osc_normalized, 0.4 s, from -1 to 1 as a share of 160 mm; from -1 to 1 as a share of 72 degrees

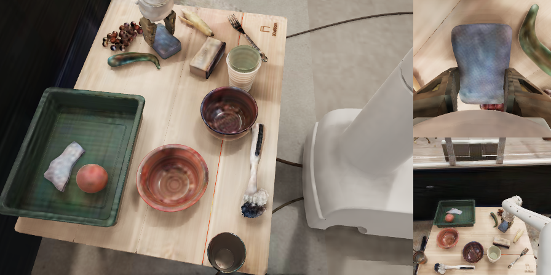R 652 -226 19, 0 0 -100, 72 70 0, 60. Camera 423 479 760, 6 -46 -89, -99 -12 0

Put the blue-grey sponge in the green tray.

[-0.066, 0.037, 0.080, 0.000, 0.000, 0.000, 0.35]
